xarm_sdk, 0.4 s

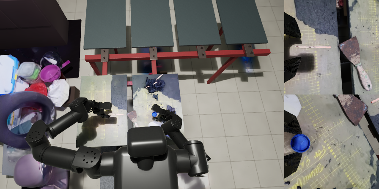R 311 -108 18, 23 35 -91, 84 -55 0, 39. L 332 246 77, -3 -38 -93, -100 8 0, 45. Camera 63 14 1337, 31 -2 -95, -4 -100 1
right.set_servo_cartesian([311.2, -107.7, 18.2, 179.8, -24.5, 57.0])
right.set_gripper_position(347)
left.set_servo_cartesian([332.2, 246.5, 77.3, -179.7, -22.2, -94.7])
left.set_gripper_position(401)

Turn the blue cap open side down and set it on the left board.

right.set_servo_cartesian([310.4, -107.7, 47.1, 179.7, -24.6, 57.1])
right.set_gripper_position(178)
left.set_gripper_position(407)
